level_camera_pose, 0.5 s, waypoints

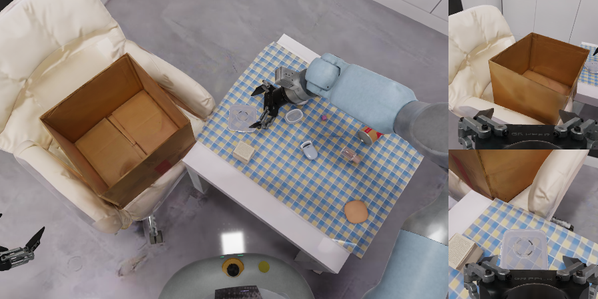R 78 1025 422, -56 83 3, 8 2 100, 103. L -446 819 79, 24 59 77, 96 -2 -28, 104. Camera 1075, 0 96 28, 100 0 0
R520756356444583503508502600103 L388705270524559577596498472104

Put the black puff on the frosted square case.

R538749367482598501507500600084
